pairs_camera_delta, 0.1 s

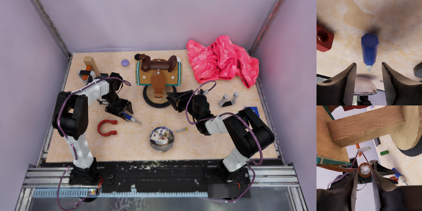R 57 -48 961, -55 -58 60, 3 70 71, 25. L -156 53 1028, 20 57 80, 47 -77 43, 41. Camera 951, -3 -49 -87

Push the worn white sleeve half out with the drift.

R: position x=-11 y=-5 z=+6 rotation rx=+0.5 ry=+0.1 rz=+0.8 grip=+1 | L: position x=+1 y=+11 z=+16 rotation rx=+0.0 ry=+0.5 rz=+0.8 grip=+1
